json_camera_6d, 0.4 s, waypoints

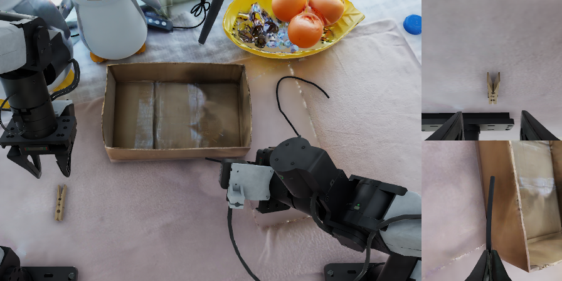R 62 45 679, -54 -21 81, 10 -98 -19, 3. L -271 49 661, -2 78 63, 100 -3 7, 46. Camera 709, 5 -36 -93
{"right": {"position": [0.062, 0.045, 0.679], "rotation": [-0.833, 0.018, -0.553, 0.102, -0.977, -0.186], "gripper": 0.003}, "left": {"position": [-0.271, 0.049, 0.661], "rotation": [-0.068, -0.628, 0.776, 0.997, -0.025, 0.067], "gripper": 0.046}}

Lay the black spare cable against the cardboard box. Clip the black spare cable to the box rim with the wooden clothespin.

{"right": {"position": [0.062, 0.046, 0.679], "rotation": [-0.834, 0.016, -0.552, 0.103, -0.977, -0.184], "gripper": 0.000}, "left": {"position": [-0.272, 0.080, 0.683], "rotation": [-0.060, -0.620, 0.782, 0.998, -0.016, 0.064], "gripper": 0.046}}
